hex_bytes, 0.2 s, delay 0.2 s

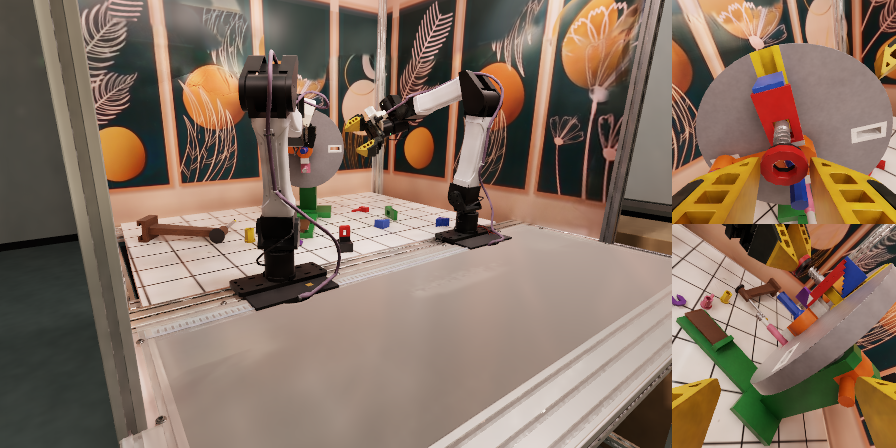R 58 50 1254, -92 28 -27, -39 -64 66, 92. L -106 27 1161, 2 0 100, 97 24 -2, 31. Camera 328, 0 26 96, 100 0 0

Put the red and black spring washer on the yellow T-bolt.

8008008008008008000007FE7FD804800800800C69
